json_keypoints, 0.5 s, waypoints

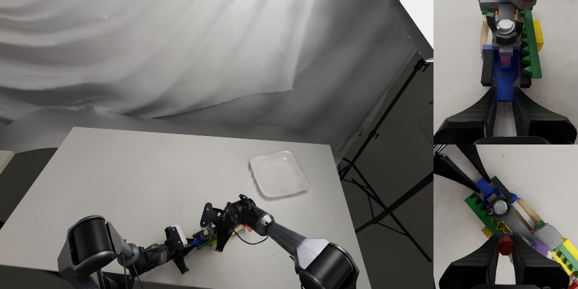R 212 -38 96, 3 30 -95, 99 -15 -1, 14. L 177 54 26, 45 -64 -62, -83 -56 -3, 18. Camera -70 -37 919, 64 3 -77, 9 -100 3
{"right": {"points": [207.7, -73.7, 210.8, 195.0, -35.3, 96.6, 228.5, -40.5, 96.2]}, "left": {"points": [123.0, 131.2, 99.4, 161.4, 43.2, 24.9, 193.4, 64.6, 26.1]}}

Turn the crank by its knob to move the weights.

{"right": {"points": [211.0, -74.7, 212.7, 187.1, -31.3, 99.3, 246.7, -41.5, 98.9]}, "left": {"points": [122.2, 126.7, 102.4, 165.3, 40.1, 30.3, 184.5, 52.7, 30.4]}}
